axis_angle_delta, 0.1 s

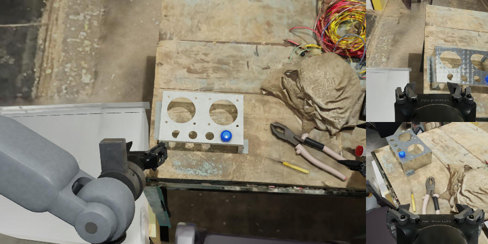R 502 -530 132, 25 59 -77, 92 -40 -1, 98. L 423 -88 110, 66 -1 -76, 15 -98 14, 71. Camera 147 -228 945, 38 8 -92, 19 -98 0

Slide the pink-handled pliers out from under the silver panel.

right rotation: -0.93 0.12 -0.34 0.1
left position: -0.5 0.5 1.6; rotation: -0.58 -0.16 -0.80 1.2; gripper: 10.2
